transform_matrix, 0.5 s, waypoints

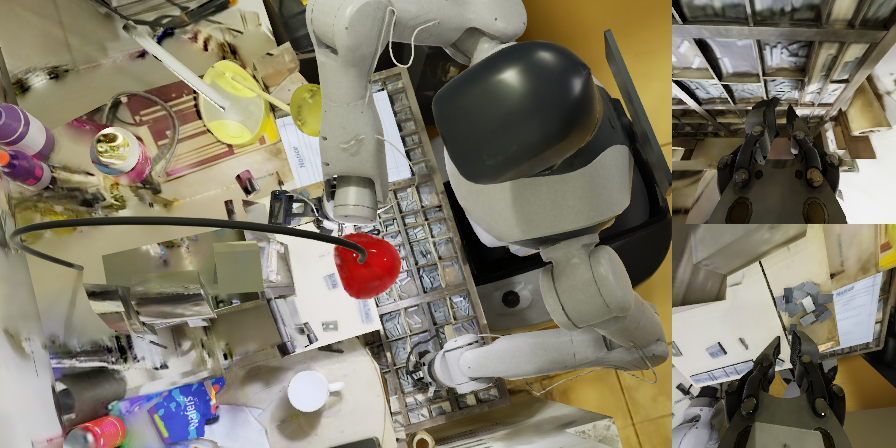R 364 -56 146, 29 -8 -95, -39 -92 -4, 14. L 259 314 -69, 32 1 -95, 0 100 0, 8. Camera 419 219 1805, -5 -15 -99, -95 32 0
right matrix: 0.874 -0.386 0.294 0.364 -0.381 -0.921 -0.078 -0.056 0.301 -0.044 -0.953 0.146; gripper: 0.014
left matrix: -0.946 -0.003 0.323 0.259 -0.001 1.000 0.005 0.314 -0.323 0.004 -0.946 -0.069; gripper: 0.008

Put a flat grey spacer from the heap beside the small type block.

right matrix: 0.844 -0.478 0.244 0.373 -0.469 -0.878 -0.097 -0.073 0.261 -0.033 -0.965 0.147; gripper: 0.015
left matrix: -0.947 -0.004 0.322 0.258 -0.002 1.000 0.006 0.314 -0.322 0.005 -0.947 -0.069
